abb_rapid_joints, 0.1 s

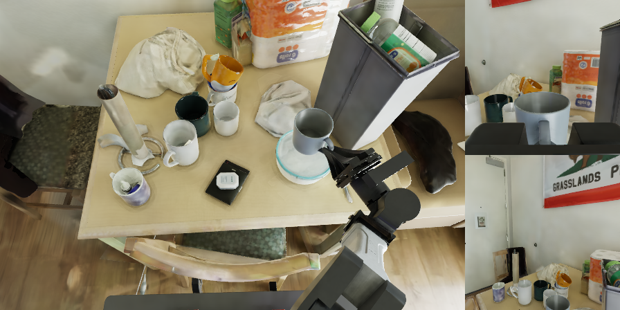R joints -45 130 79 68 -72 16, 481 -244 183, 88 47 9, 47 -88 2, 10. Camera 149 -9 788, 48 -2 -88, -4 -100 0
MoveAbsJ [-44.8,130.0,79.4,68.0,-72.3,15.5], vmax, fine, tool0;
g_MoveTo 9.7;

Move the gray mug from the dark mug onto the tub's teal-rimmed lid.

MoveAbsJ [-45.4,131.8,79.4,68.7,-70.2,16.1], vmax, fine, tool0;
g_MoveTo 0.0;
